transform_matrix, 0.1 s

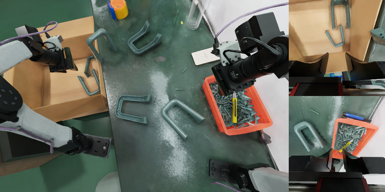R 284 -206 146, 17 9 -98, 54 -84 2, 35. L 340 496 32, 37 5 -93, 26 -96 6, 61. Camera 86 14 610, 27 13 -95, 17 -98 -8
right matrix: 0.826 0.536 0.174 0.284 0.529 -0.844 0.086 -0.206 0.193 0.021 -0.981 0.146; gripper: 0.035
left matrix: 0.892 0.258 0.372 0.340 0.260 -0.965 0.046 0.496 0.371 0.056 -0.927 0.032; gripper: 0.061

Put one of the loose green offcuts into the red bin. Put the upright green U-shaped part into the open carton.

right matrix: 0.725 0.680 0.108 0.281 0.674 -0.733 0.090 -0.189 0.141 0.007 -0.990 0.141
left matrix: 0.918 0.058 0.392 0.349 0.079 -0.996 -0.036 0.473 0.388 0.064 -0.919 0.089; gripper: 0.062
